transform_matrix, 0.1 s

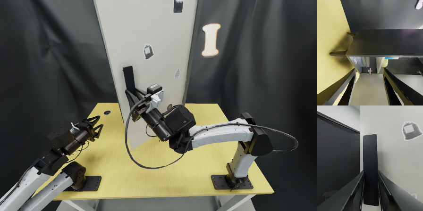R 105 82 506, 58 64 51, 74 -67 0, 30. L 210 310 252, 93 -38 -5, 5 -2 100, 60. Camera -250 -5 723, 79 -1 -61, -1 -100 0
right matrix: -0.340 0.741 0.579 0.105 -0.378 -0.671 0.637 0.082 0.861 -0.002 0.509 0.506; gripper: 0.030
left matrix: 0.376 0.049 0.925 0.210 0.927 -0.015 -0.375 0.310 -0.004 0.999 -0.051 0.252; gripper: 0.060

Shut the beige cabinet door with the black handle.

right matrix: -0.369 0.666 0.648 0.133 -0.301 -0.745 0.595 0.114 0.880 0.024 0.475 0.499; gripper: 0.000
left matrix: 0.375 0.049 0.926 0.210 0.927 -0.014 -0.375 0.310 -0.006 0.999 -0.051 0.252
